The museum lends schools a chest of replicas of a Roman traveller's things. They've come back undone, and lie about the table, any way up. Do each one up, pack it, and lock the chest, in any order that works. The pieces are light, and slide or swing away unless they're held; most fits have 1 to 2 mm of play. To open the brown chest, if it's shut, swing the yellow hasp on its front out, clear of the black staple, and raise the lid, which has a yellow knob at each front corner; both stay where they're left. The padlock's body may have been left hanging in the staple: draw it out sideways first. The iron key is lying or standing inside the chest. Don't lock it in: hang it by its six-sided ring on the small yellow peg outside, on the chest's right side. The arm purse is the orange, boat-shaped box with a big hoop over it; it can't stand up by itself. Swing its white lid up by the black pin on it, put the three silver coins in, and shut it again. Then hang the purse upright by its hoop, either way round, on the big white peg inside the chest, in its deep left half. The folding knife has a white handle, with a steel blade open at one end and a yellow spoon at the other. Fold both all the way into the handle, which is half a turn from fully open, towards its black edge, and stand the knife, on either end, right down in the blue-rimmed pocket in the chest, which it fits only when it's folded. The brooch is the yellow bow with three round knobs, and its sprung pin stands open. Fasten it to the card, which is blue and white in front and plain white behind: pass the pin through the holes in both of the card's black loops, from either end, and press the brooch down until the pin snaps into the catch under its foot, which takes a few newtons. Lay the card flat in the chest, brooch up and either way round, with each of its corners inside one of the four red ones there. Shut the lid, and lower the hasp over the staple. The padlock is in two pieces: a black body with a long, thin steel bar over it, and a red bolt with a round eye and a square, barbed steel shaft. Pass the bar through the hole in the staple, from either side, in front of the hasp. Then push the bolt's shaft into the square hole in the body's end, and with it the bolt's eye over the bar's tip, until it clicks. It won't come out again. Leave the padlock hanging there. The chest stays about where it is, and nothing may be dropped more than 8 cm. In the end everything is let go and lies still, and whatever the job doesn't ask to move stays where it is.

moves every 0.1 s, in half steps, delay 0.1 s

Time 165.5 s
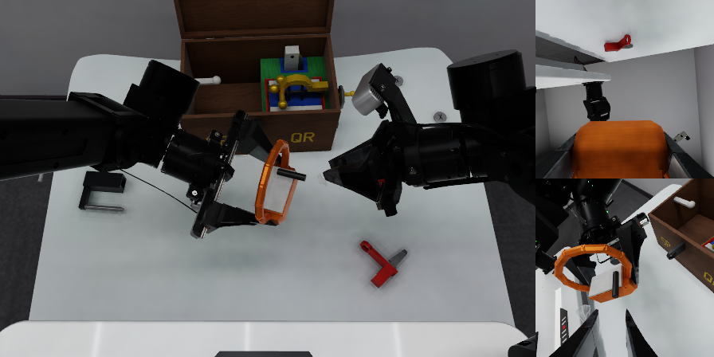C565 R517622308414550509534544583023 L505636307589539475530492595072

R499506492 L498494490491502499490
R499506492 L498494490491502499490
R499506492 L498494490491502499490
R499506492 L498494490491502499490
R499506492 L498494490491502499490
R499506492 L498494490491502499490
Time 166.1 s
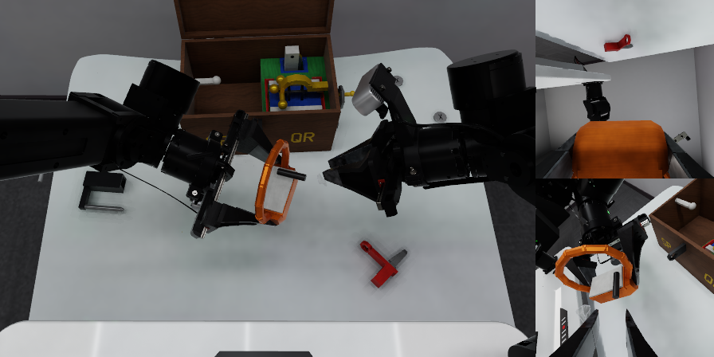C565 R517622308414550508534545583023 L505636307589539475530492595072

R500506494 L498494490491502499490
R500504496 L498494490490502497490
L499492492492502496490
L500494496
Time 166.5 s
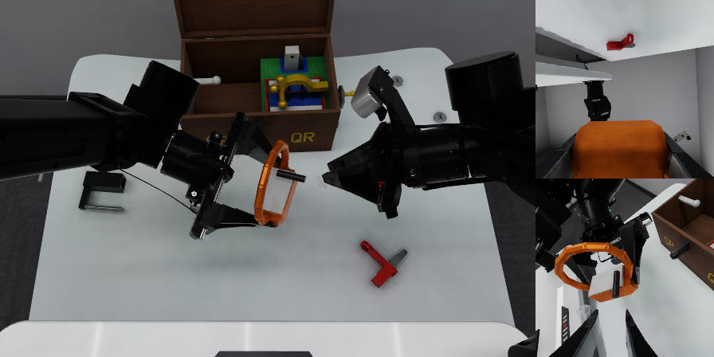C565 R517622307414550507533545583023 L505636306589538474531494595072

L499496498
L499496498
L499496496
L499496496
L499498496
L499498496
L499496496
L499496496
L499498496
L499498496
R482514502 L499496496
R465528502502502499500 L499498496
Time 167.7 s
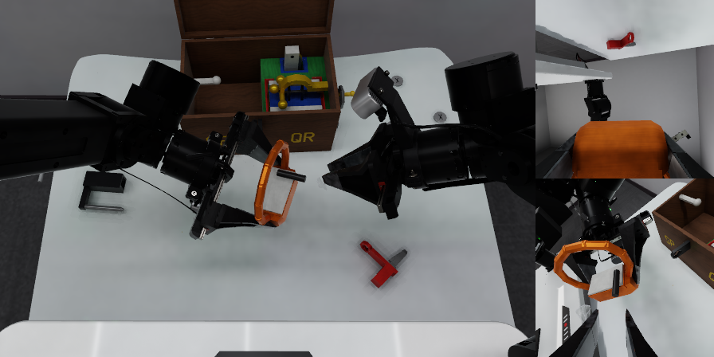C565 R516623307414550505532546583023 L505636306589538474531494595072

R460528508 L499498496
R465520515504506499500 L499496496
R480508514504506499500 L499496496
R493502509 L499498496
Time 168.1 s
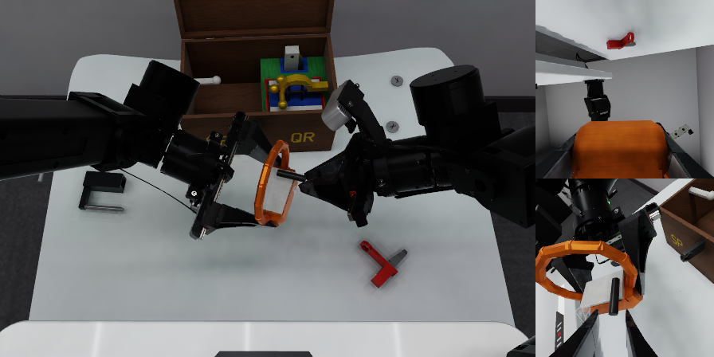C565 R510628307414550506532546583023 L505636306589538474531494595072

R499498509502504499495 L499498496
R500500506502502499495 L499496496
R500500506502502499491 L499498496
R500498506502502499491 L499498496
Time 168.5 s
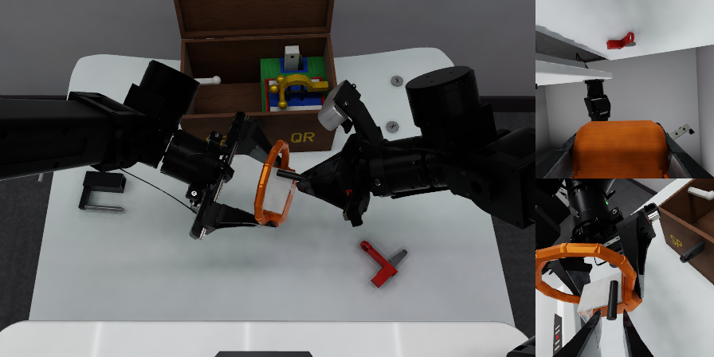C565 R510628307414551506533546583016 L505636306589538474531494595072

R498498507503502501493 L499496496
R500498504503502501495 L499496496
R498496507503502501495 L499498496
R500498506502502499495 L500496496
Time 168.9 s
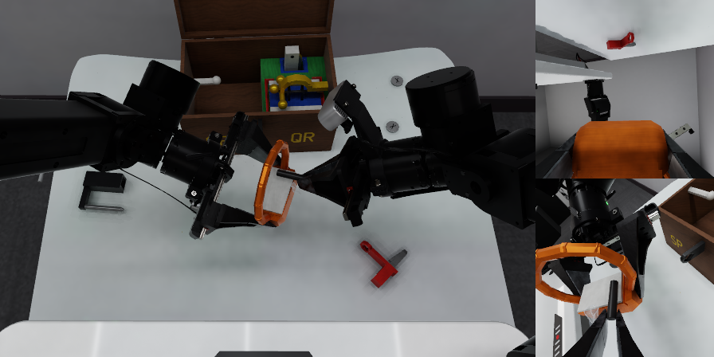C565 R510628307414550506532546583008 L505636306589538474530494595072

R500498506502502499495 L500496496
R500498506502502499495 L500496496
R500498506502502499506 L500498496
R500498506 L500498496
R497486503 L500496496
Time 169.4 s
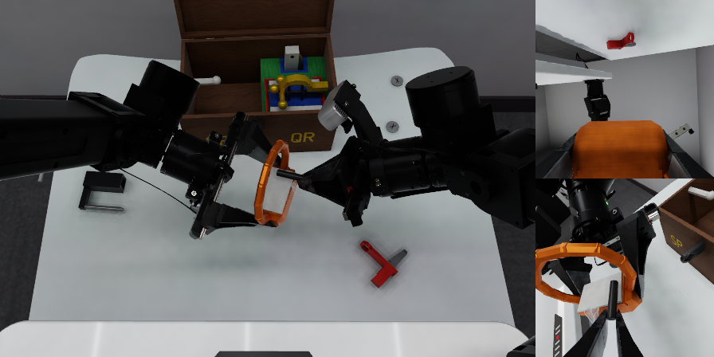C565 R510628307414550506532546583008 L505636306589538474530495595072

R494476500 L499496496
R492468496 L499498496
R488462492
R483456483 L500506500
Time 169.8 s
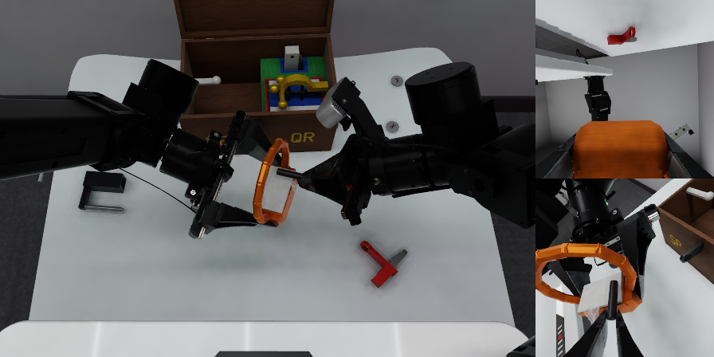C565 R510626307416553508536545582008 L505634305589535472531495595072

R478450476502498506500 L499510503
R477458468500496506500 L499512503502498506490
R481468465498496507500 L498512505502498506490
R477470462497494510500 L497516510505496509490
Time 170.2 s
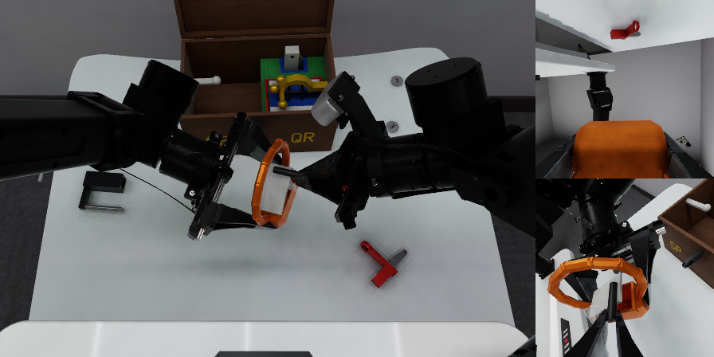C565 R508620304416553512538542583008 L505634304590533470533496594072

R482480468495492508500 L497516510505496509490
R485486471494492507500 L498516511505496509490
R486488469494492507500 L500514511505496507490
R485488465494492507500 L500512511505496507490
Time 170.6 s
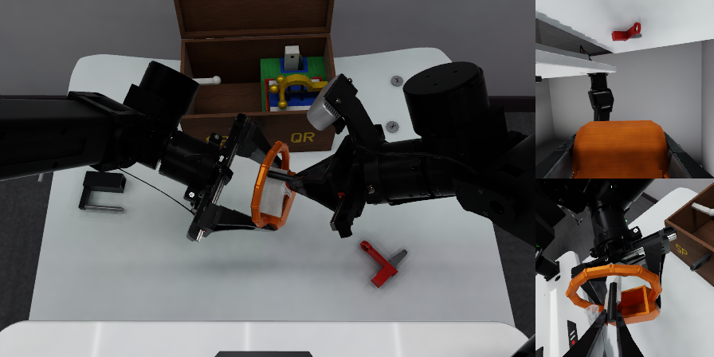C565 R506618302416552512537542583008 L505634304589534470533496594072

R485490465494492507500 L500512513504496505490
R486492467495494504500 L498510511504496505490
R490494472495494504500 L500508511503496503490
R492498479497494503500 L500506511
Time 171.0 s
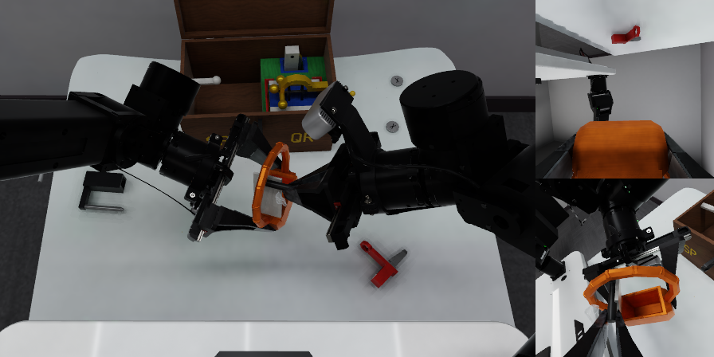C565 R505617299415552511537542583008 L505635304589535471533496594072

R493498481495494504500 L500506511
R493496481495494504500 L500506511
R493498481495494504500 L500506511
R494498483495494504500 L500506511
